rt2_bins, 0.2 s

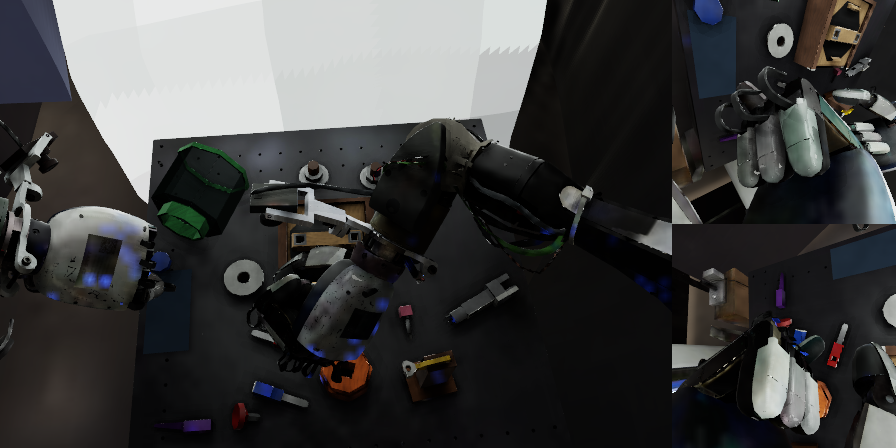R 406 76 105, 28 23 -93, 92 -34 19, 28, tips 40 97 66, 43 44 72, 23 74 2, 36 73 -13, 47 71 -29. L 465 258 107, 1 15 -99, -6 -99 -15, 52, tips 34 -110 79, 31 -32 82, 25 -73 17, 41 -70 5, 56 -67 -8. Camera 160 47 690, 50 -6 -86, -13 -99 0

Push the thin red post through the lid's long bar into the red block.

0 120 124 116 123 151 117 165 128 128 128 128 128 128 128 128 128 128 128 128 128 128 128 128 128 128 128 128 128 122 128 128 128 128 128 128 128 128 128 128 128 128 128 128 128
